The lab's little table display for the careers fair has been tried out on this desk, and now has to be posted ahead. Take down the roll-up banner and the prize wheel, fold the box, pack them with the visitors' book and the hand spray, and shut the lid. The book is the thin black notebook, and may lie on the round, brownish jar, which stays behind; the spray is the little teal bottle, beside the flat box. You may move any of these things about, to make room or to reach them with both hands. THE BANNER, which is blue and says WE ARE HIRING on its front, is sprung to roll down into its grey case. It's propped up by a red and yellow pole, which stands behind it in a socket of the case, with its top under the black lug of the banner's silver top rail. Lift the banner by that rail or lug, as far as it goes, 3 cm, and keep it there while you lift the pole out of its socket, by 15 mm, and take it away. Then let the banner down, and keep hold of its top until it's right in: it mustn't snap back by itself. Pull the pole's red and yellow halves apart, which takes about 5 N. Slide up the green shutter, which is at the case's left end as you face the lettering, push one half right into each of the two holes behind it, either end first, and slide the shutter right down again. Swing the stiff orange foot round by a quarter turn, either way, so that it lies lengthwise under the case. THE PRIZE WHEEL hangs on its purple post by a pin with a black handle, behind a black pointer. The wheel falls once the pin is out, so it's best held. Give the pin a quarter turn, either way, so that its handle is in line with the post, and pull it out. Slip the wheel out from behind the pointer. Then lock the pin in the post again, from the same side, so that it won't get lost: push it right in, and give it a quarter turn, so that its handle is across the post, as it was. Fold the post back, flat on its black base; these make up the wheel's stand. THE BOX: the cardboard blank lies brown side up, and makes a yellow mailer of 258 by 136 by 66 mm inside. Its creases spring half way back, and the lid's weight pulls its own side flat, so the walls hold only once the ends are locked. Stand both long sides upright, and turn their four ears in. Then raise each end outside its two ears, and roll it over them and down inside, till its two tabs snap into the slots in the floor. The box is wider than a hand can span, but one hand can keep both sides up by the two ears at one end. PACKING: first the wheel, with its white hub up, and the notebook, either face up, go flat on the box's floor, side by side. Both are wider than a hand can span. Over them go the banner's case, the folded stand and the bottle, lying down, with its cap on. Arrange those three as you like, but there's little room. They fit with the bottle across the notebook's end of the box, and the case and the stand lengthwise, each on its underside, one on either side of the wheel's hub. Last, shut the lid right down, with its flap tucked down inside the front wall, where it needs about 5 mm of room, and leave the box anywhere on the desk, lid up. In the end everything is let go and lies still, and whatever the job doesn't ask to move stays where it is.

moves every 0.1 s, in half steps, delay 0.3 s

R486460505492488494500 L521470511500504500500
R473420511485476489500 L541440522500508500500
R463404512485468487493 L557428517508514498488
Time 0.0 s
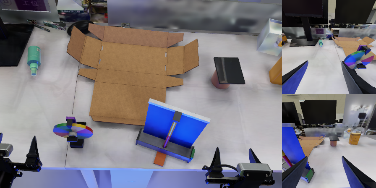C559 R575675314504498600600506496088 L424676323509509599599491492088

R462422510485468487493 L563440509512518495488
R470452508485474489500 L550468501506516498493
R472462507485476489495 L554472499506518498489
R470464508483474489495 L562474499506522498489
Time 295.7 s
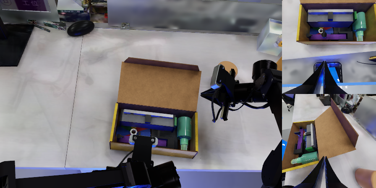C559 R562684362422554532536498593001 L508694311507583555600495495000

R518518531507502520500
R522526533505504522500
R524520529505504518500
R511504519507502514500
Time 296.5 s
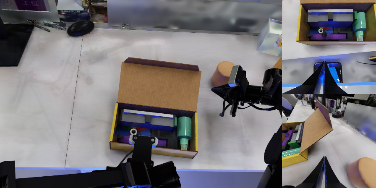C559 R574694373416537539542500591000 L508694311507583555600495495000

R482498507501500510500
R482498505501500510500
R482498505501500510500
R480498505501500510500
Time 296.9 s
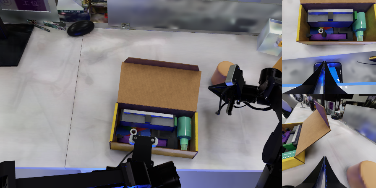C559 R571695376415534541543500590000 L508694311507583555600495495000

R486494503500498508500
R492492500500498506500
R494490498500498506500
R494492496500498506500
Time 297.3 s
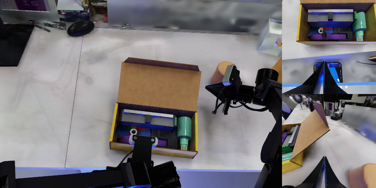C559 R569697377415532542544501590000 L508694311507583555600495495000

R494492496500498506500
R494492496500498506500
R494494496
R496496498
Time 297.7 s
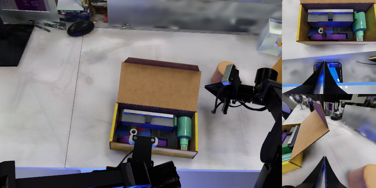C559 R569697378415532542544500590000 L508694311507583555600495495000

hold
hold
hold
R470496502
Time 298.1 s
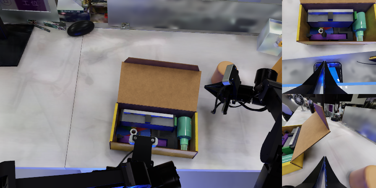C559 R568697377414530541544502590000 L508694311507583555600495495000

R440496503
R430494506500498500500
R456470494500498494500
R481450479497500488500
R493446474497502488500
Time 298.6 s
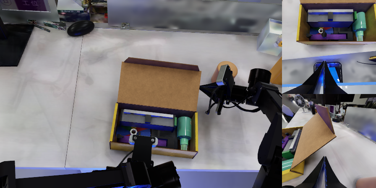C559 R561696377413528540542503591000 L508694311507583555600495495000

R494448466495498488500
R496450458493496486500
R498452460495496486500
R495460448497496484500
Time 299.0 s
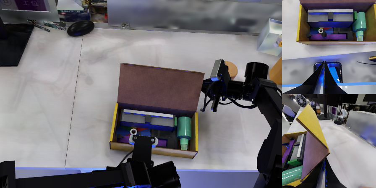C559 R556687373413532539542503591000 L508694311507583555600495495000

R495470436495494480500
R495478436493494480500
R494492430495492480500
R494504422493492478500
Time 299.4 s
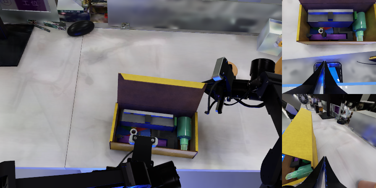C559 R555678365415539535539503592000 L508694311507583555600495495000

R494506430493492478500
R494516432495492478500
R496528428495492476500
R496530432493492478500
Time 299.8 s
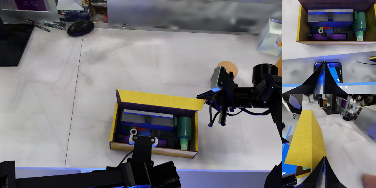C559 R554675352418549530535502594000 L508694311507583555600495495000

R495540438495490474500
R493554440492486470500
R495552450495486472500
R494550464495490476500
